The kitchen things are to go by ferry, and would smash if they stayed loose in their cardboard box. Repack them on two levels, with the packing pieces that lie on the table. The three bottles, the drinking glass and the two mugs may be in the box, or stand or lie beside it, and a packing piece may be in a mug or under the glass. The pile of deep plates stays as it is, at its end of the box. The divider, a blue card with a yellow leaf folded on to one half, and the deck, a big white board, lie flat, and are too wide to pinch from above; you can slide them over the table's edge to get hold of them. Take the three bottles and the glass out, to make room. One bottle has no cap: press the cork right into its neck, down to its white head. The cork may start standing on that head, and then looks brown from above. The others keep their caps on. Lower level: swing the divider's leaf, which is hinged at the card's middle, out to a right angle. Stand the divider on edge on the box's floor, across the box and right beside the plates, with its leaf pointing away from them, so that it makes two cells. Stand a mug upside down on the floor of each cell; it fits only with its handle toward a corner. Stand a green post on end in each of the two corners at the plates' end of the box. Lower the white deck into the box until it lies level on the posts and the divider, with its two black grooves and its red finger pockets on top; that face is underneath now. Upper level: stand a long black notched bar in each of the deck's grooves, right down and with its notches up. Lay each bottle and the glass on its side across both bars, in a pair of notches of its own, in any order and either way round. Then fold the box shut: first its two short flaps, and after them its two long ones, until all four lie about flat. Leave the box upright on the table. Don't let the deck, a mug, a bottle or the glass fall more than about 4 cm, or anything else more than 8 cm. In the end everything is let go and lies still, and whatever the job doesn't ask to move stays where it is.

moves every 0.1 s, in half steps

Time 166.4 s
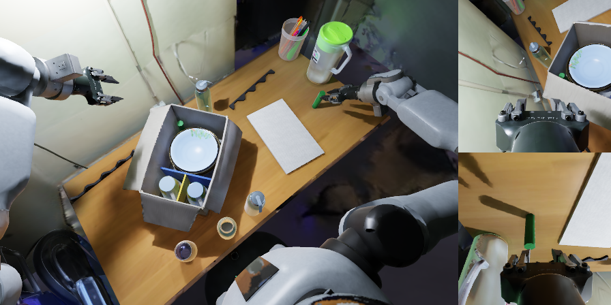C567 R598713406460577550421499438042e650621286 L419647358525583551525545414047e412592232

R519504507499498497500
R516504505
R513502506
R512502503
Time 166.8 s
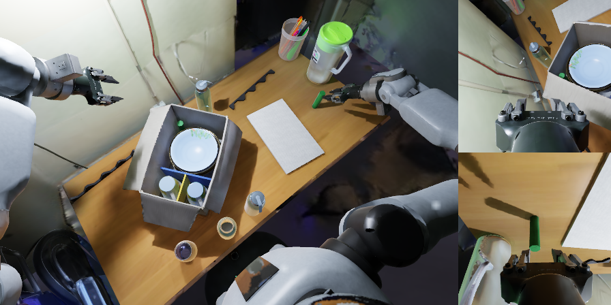C567 R601714406461578549422500438042e650621286 L419647358525583551525545414047e412592232

R512504503501498498500
R512504503
R509504501
R504504500
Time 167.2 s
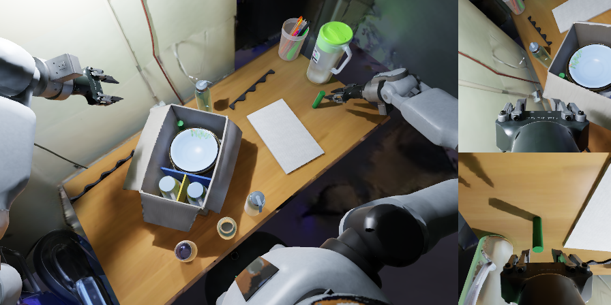C567 R603714407461578549422501437042e650620287 L419647358525583551525545414047e412592232

hold
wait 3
R498512511
R493524522498500499500
R490526522
